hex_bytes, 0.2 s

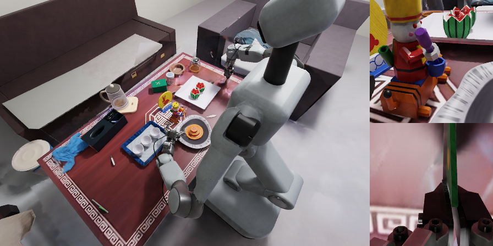R 393 987 1163, 11 98 18, -85 0 52, 6. L -55 926 623, 21 11 97, 98 0 -21, 96. Camera 1035, 0 83 56, 100 0 0

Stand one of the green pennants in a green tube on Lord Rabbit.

90F88871C7B690E8B2FFF8157D081B7FF7F4812099
